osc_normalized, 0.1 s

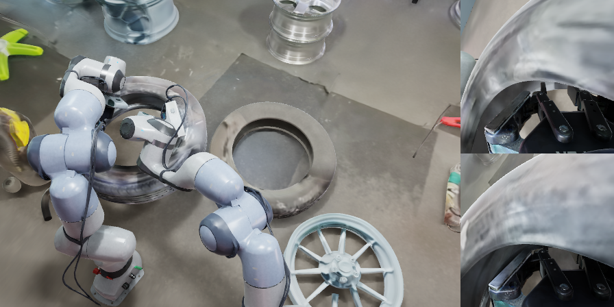R 540 306 274, 65 -7 -76, -62 -63 -47, 40. L 325 570 287, -77 -1 -64, 52 59 -62, 39. Camera -90 -215 1337, 48 22 -85, 42 -91 0

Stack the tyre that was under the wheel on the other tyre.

[0.093, -0.104, 0.041, 0.000, -0.002, 0.035, 0.10, 0.037, -0.116, 0.001, -0.002, 0.002, 0.037, 0.08]
